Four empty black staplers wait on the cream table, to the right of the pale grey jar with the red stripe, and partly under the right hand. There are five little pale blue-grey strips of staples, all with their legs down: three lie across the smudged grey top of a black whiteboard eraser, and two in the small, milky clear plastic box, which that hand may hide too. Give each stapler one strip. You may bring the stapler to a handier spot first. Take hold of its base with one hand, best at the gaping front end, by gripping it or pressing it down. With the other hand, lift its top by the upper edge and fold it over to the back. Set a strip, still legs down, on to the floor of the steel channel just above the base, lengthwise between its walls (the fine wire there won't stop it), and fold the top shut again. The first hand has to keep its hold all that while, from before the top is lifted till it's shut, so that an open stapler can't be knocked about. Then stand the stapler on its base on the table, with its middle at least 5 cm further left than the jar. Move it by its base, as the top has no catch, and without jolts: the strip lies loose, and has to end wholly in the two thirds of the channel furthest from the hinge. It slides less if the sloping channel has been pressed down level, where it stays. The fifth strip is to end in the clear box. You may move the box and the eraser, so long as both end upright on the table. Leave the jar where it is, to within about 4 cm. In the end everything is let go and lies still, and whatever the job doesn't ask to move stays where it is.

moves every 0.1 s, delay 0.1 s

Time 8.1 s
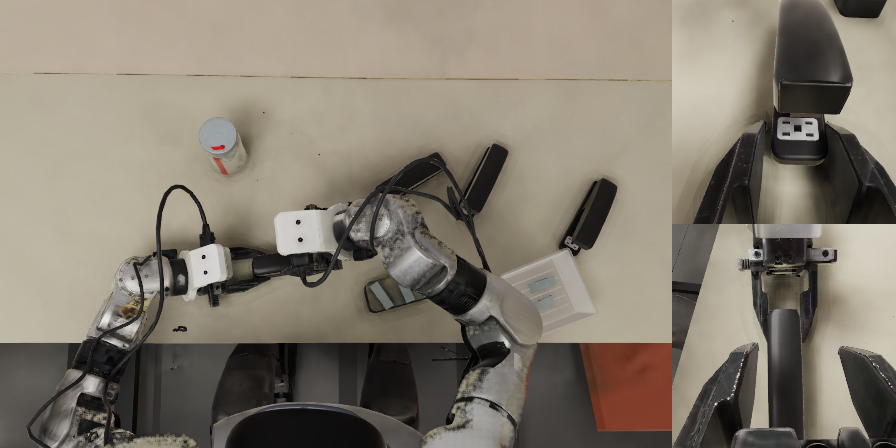C580 R487693272430570487485503599046e552668249 L482712269589542514517498402029e430681219

R496498501502498499500 L496499505
R497497501 L496499504
R498496501 L496499504
R498497501 L496499504
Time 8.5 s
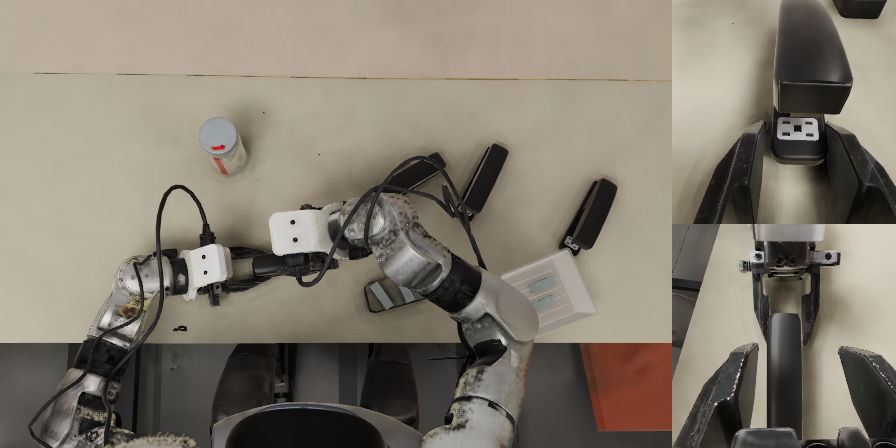C580 R486693272431571486483503599046e551667250 L482712269590542514517498401029e431681219

R498497502 L496499504
R498497501 L496499503
R499498500 L497499502
L498499501
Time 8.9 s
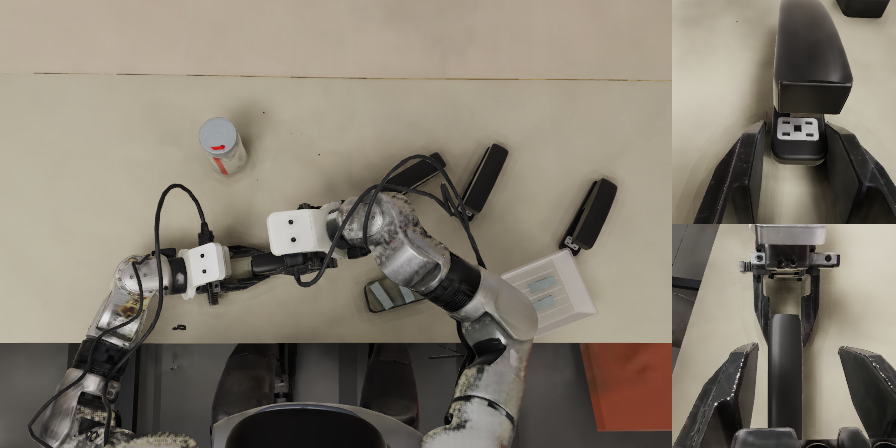C580 R486692272431571487483502598046e551667250 L482712269589542515518498402029e430681219

hold
hold
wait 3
R496504499500500500493
R492508497500500500493
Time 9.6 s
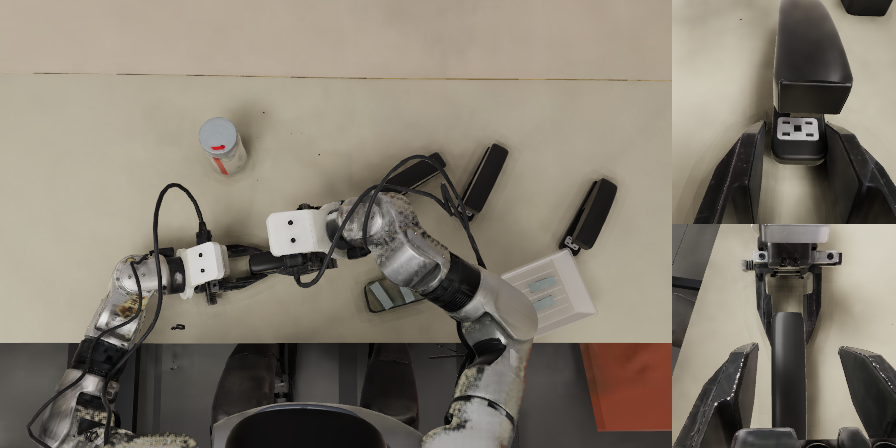C580 R485692272431571487482501598044e550667250 L481712270589543516519498402029e430681219

R485517494500499500500
R481525492
R483528493
R488527496
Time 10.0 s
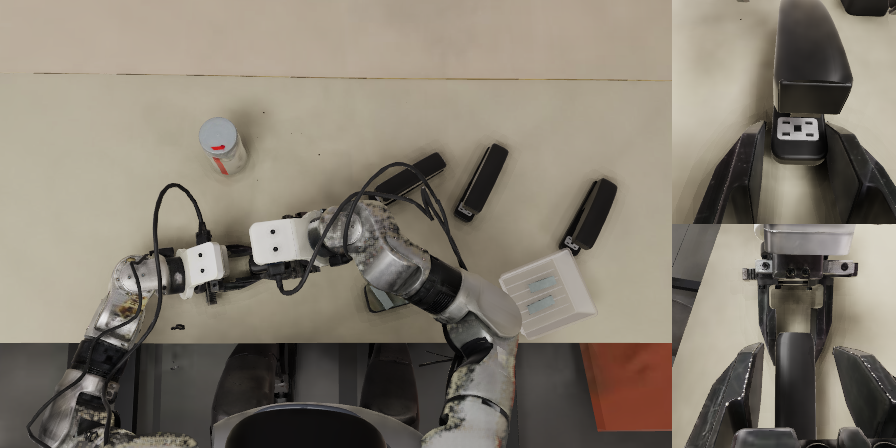C580 R480698269431570486481501598039e547670250 L481712270589543516519498402029e430681219

R494523498
R496519499
R498511499
R499506499
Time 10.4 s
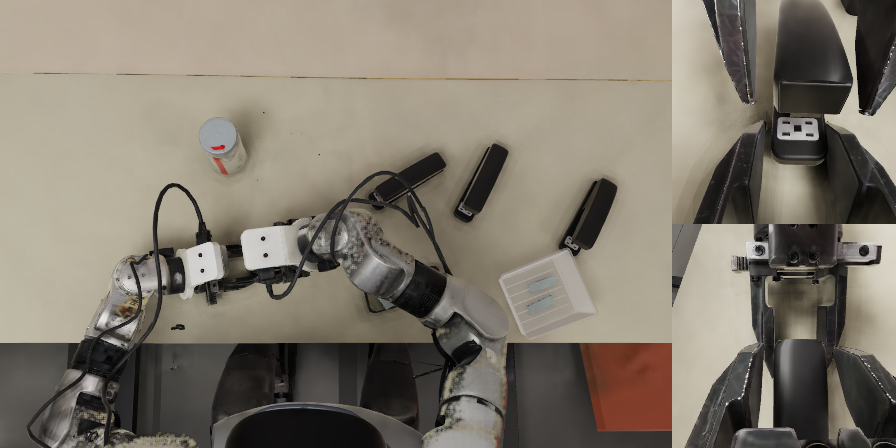C580 R477705269431571486482501598039e544673249 L481712270589542516519498402029e430681219

R500503498
R500502498
R499502498499499501482
R499502497499499501482
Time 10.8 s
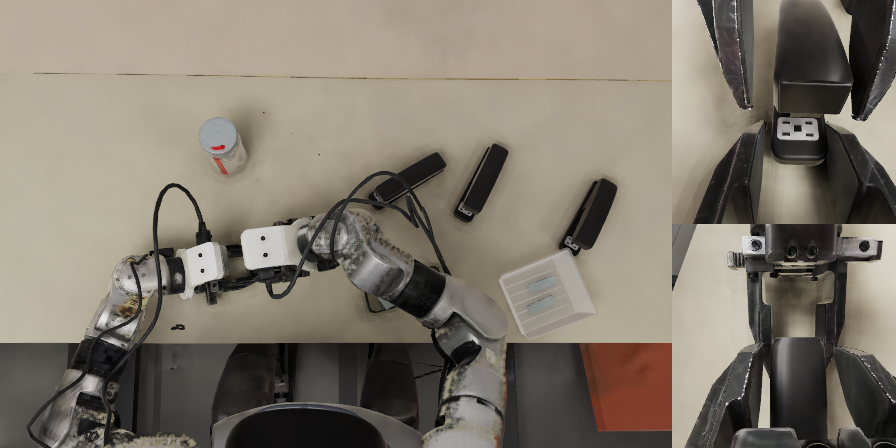C580 R477705269431571487482501598035e544674248 L481712270589542516519498402029e430681219

R500502498500500500491
hold
hold
hold
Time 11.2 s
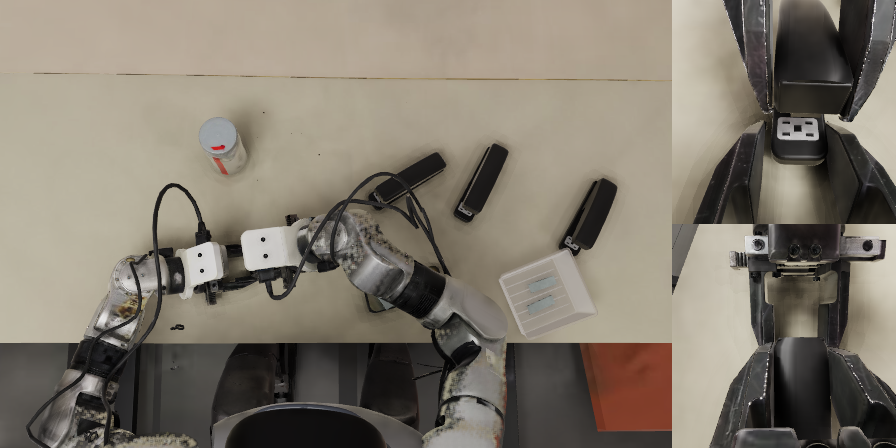C580 R477705269431571486481501598026e544674248 L481712270589543516519498402029e430681219

R500501499499500500506
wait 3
R503496500
R505490501
R511479502
R516469504
R524463507 L497503501
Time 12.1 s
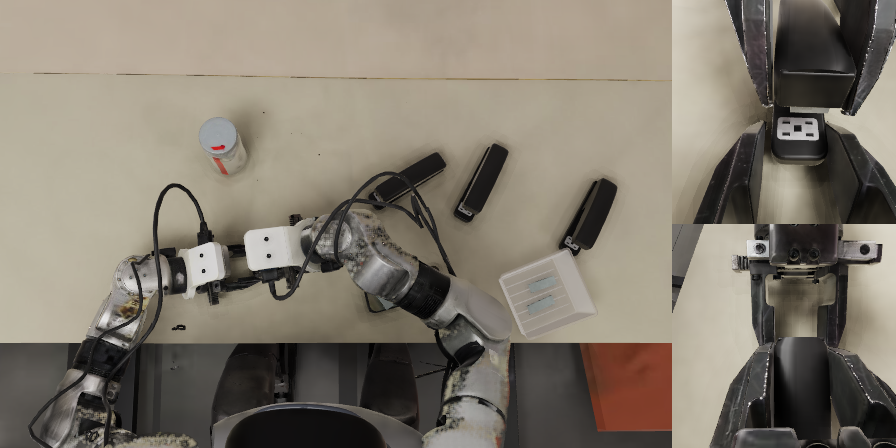C580 R479702269431571487482501598026e546672248 L482711269590540516518498402029e431681219

R530463508 L496504501
R535469509 L496504500
R536474509 L497503500
R526481508 L498501501
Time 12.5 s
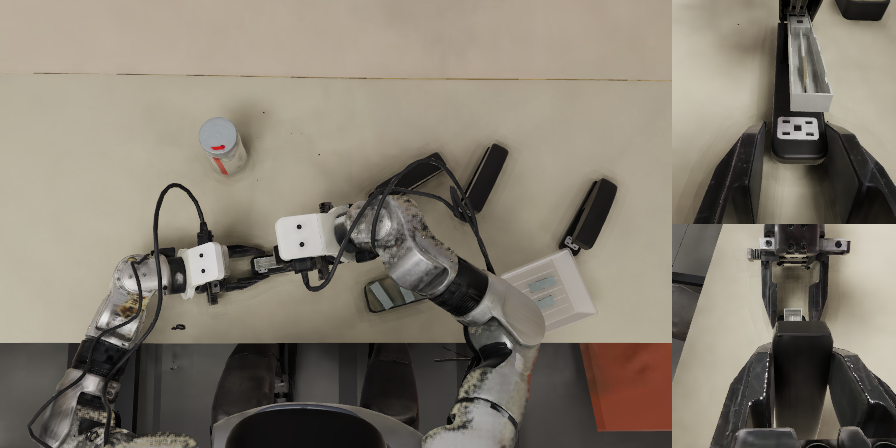C580 R488693271431571486482502598026e553667249 L482712269590542515518498402029e430681219

R527487508
R533490509
R529492509
R529497508
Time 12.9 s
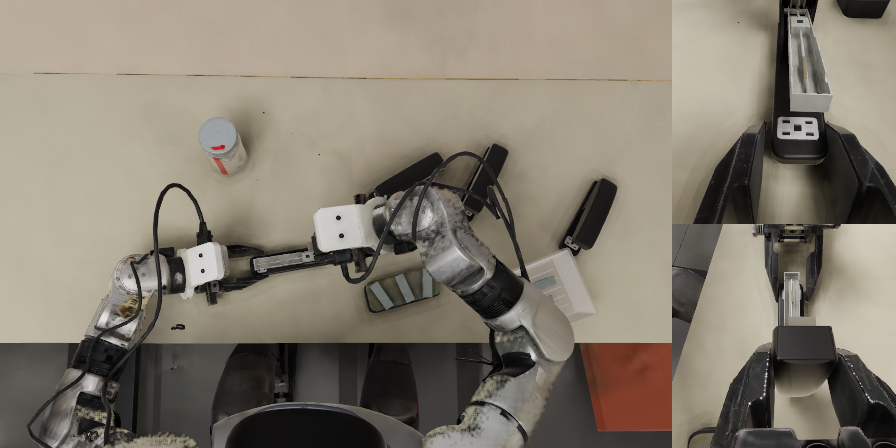C580 R500690273431571486481501598026e560664245 L481712269589542515518498402029e430681219

R534502509
R530502509
R529508509e512492492
R532514509e511493492
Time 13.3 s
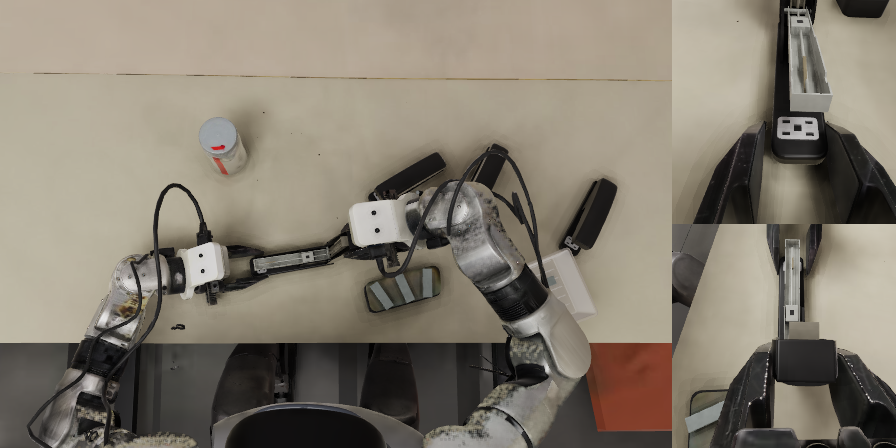C580 R508691275430570485481501598026e563664242 L481712269589542515518498402029e430681219

R528513507
R523517506
R526524506
R524528506
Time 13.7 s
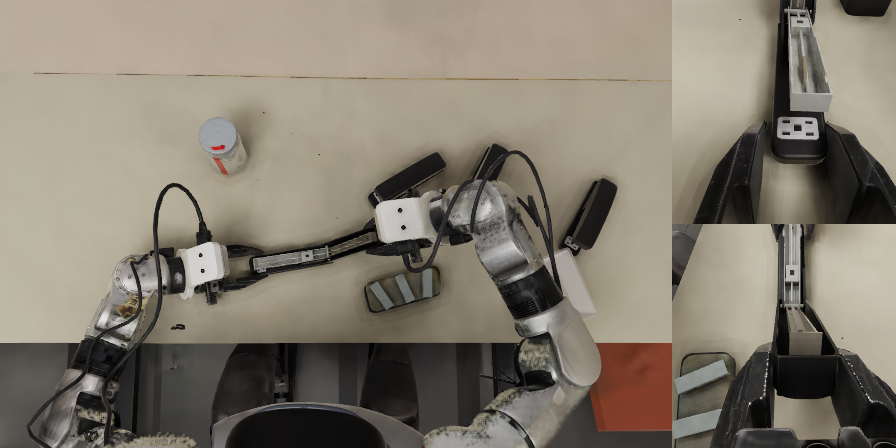C580 R517697277429569485481501598026e566664240 L481712269589542516518498402029e430681219

R519527505
R512516503501500498519e499499501
R508507502501500498519e502495501
R503498502501500500511
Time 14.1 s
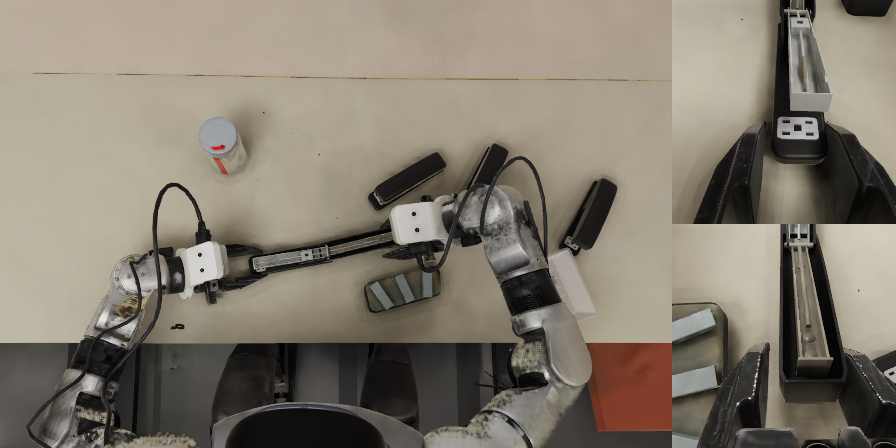C580 R522707277432571485480502598038e565667239 L481712270589543516519498402029e430681219

R501494504 L502500499
R502494505 L502500499
R502493505
R501495504
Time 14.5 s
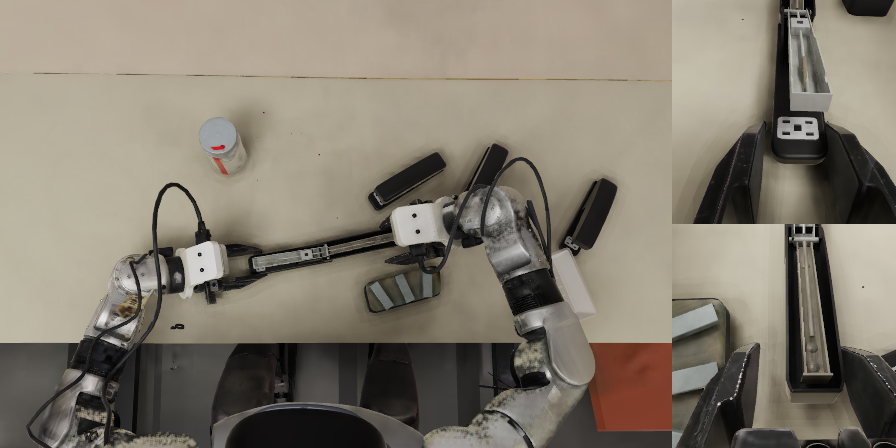C580 R523707277432571485480502598044e565666239 L481712270589543516519498402029e430681219

R500497502
R500498502
R500498501
R501499501
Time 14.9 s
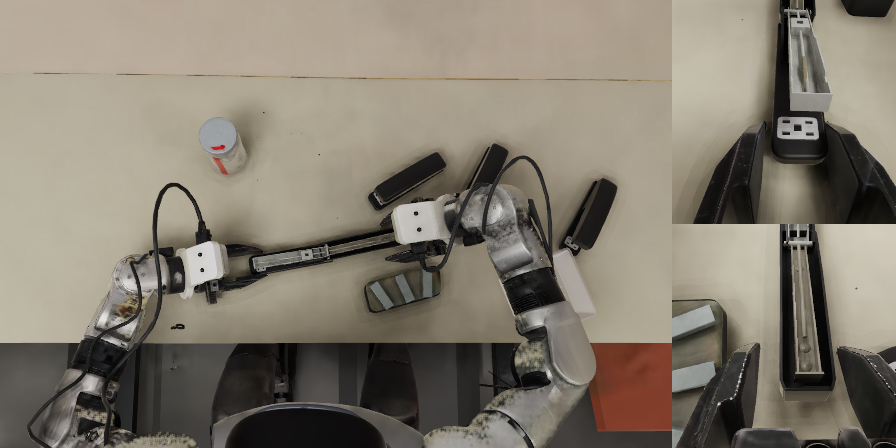C580 R523706278431571486481501598044e565665239 L481712270589542516519498402029e430681219

R500491500
R500482500
R499474498500497500479e507481503
R498472497499495500479e505479505
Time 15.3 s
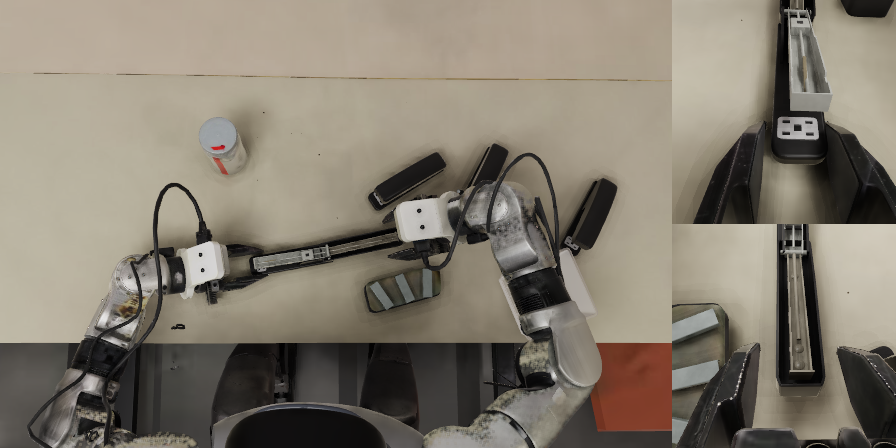C580 R523702278431572487480500598040e566663240 L481712270589542516519498402029e430681219

R498485493498488499489
R497498489498483498500
R499504491500479497500
R500505491501477495500
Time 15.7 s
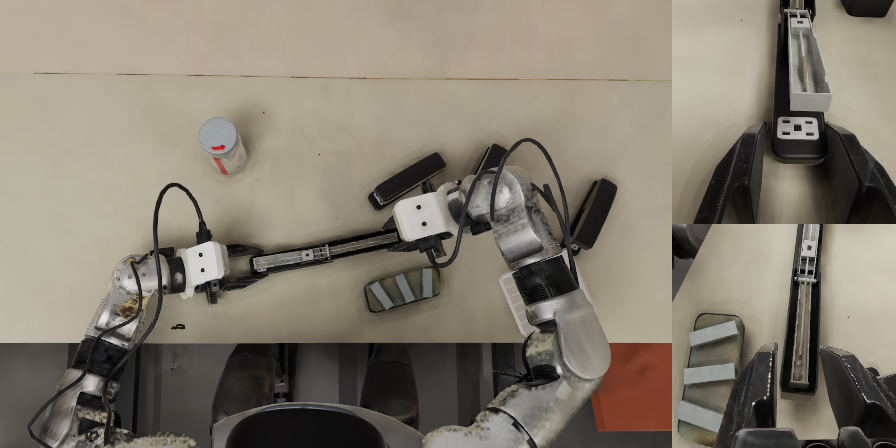C580 R522696277435572476466500594024e565658243 L481712270589542516519498402029e430681219

R501506491502477495500e488489516
R502507491502477495500
R501507489500477497500
R501508488500477497500
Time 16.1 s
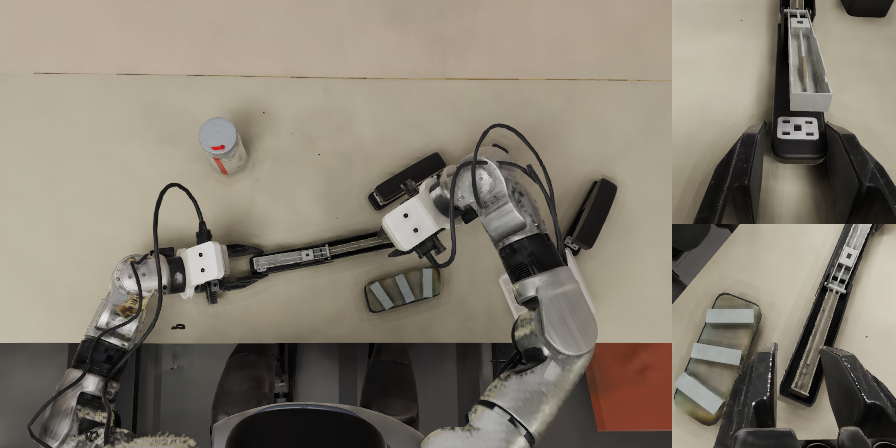C580 R521696275447576462441499580024e561655248 L481712270589542516519498402029e430681219

R501508487500477497500
R501508488500478496500
R502508489501478496500
R503508490501478497500
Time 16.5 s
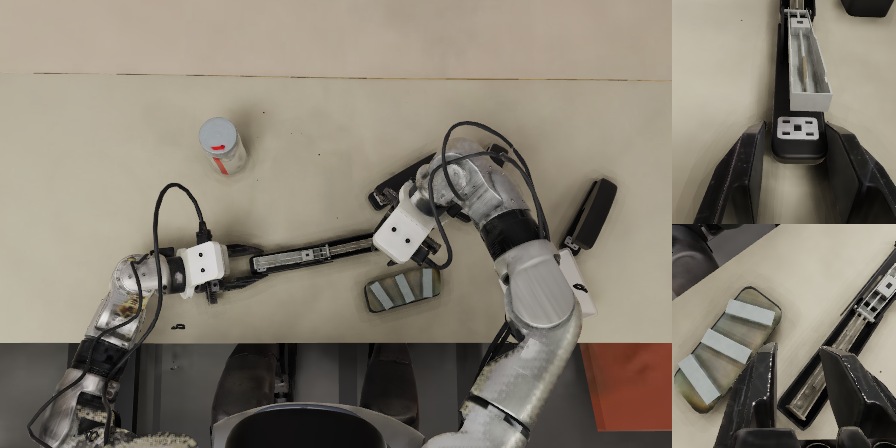C580 R520697271463578450420499560024e554649254 L481712270589542516519498402029e430681219

R503507491502478497500
R504506492503479497500
R505506492503479497500
R503505493503478497500
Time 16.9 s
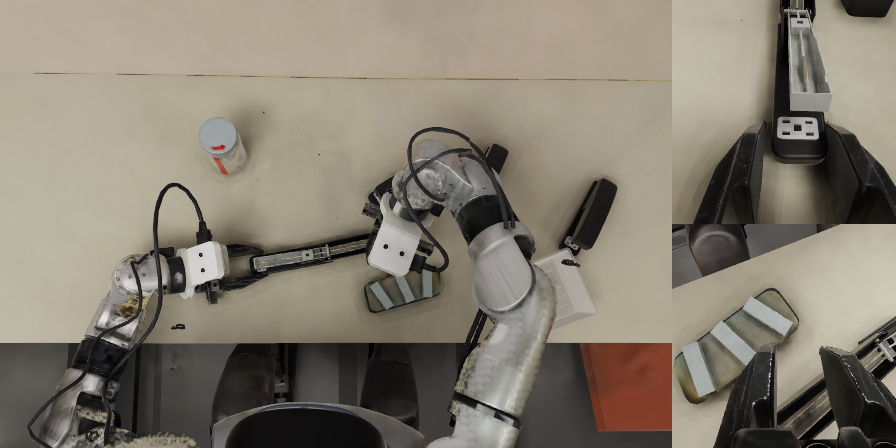C580 R520698268477580445408499538024e547646258 L481712270589542516519498402029e430681219

R503504494504477497500
R504504494504478497500
R504504494505477498500
R504505494505477498500
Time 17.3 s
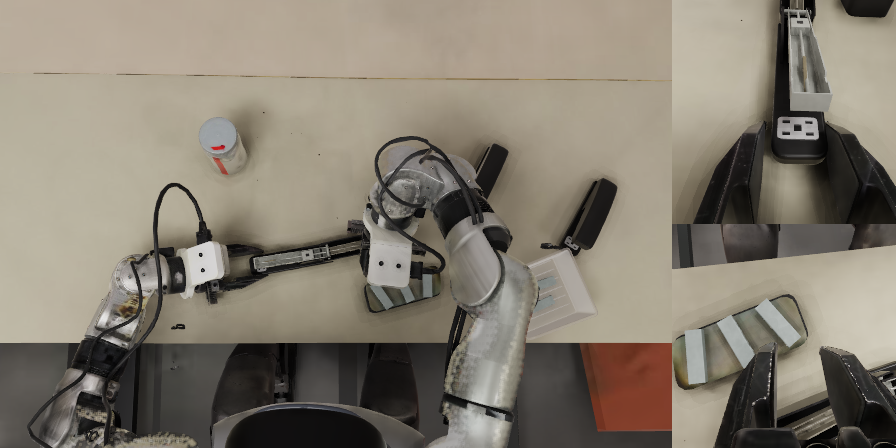C580 R519699264494582443400499508024e541645260 L481712270589542516519498402029e430681219

R503505493505476498500
R502504494505476498500
R502503494505476498500
R503504494504477499500e488492501
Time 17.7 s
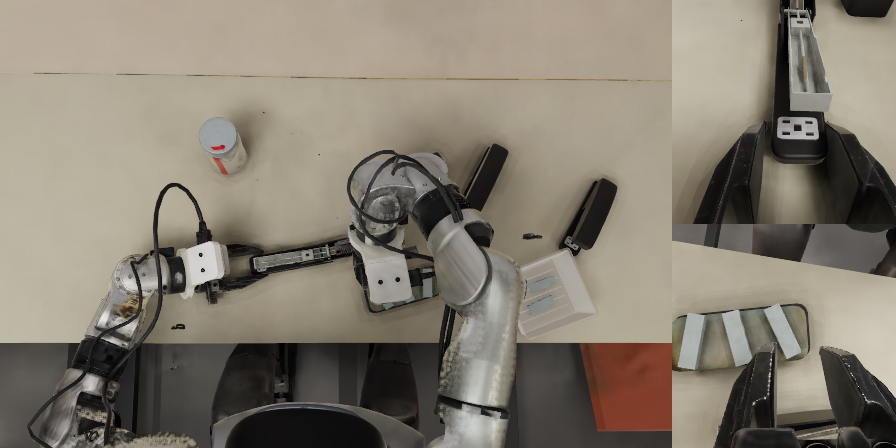C580 R519700262509585448402499480024e538643260 L481712270589542516519498402029e430681219

R503503497503484498500e490494501
R505504497503484498500
R505504496503483498500
R503503497503486499500
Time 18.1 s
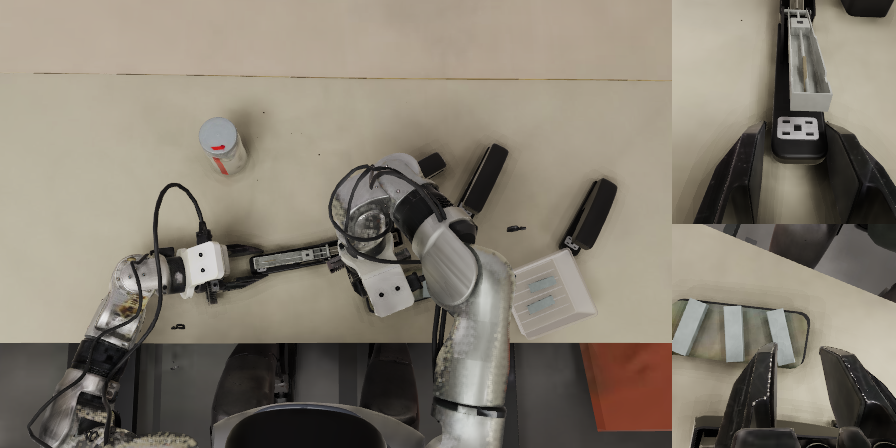C580 R519701260519587454409499459024e535642260 L481712270589542516519498402029e430681219

R503503498503490499500
R502502499502492499500
R502503500502495499500
R503503501501498498500
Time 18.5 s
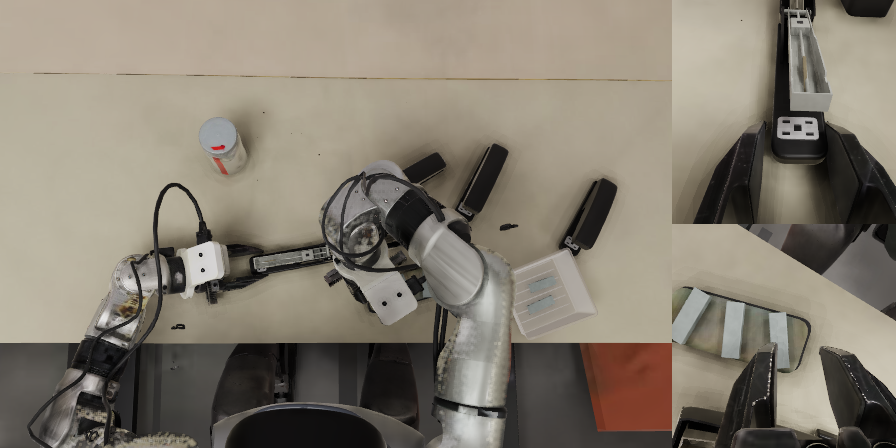C580 R519701259524588459415499447024e535641260 L481712270589542516519498402029e430681219

R503502500
R503502501
R503502501
R502502501
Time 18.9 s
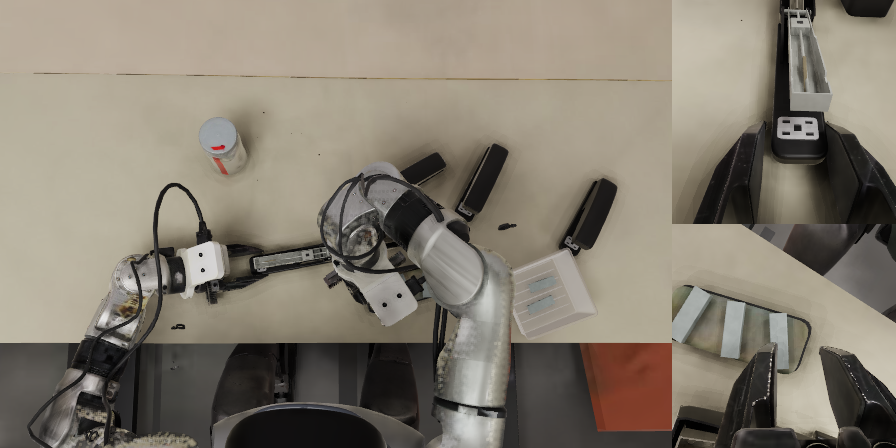C580 R519701258525588460416499446024e535641260 L481712270589542516519498402029e430681219

R501501501
hold
hold
hold
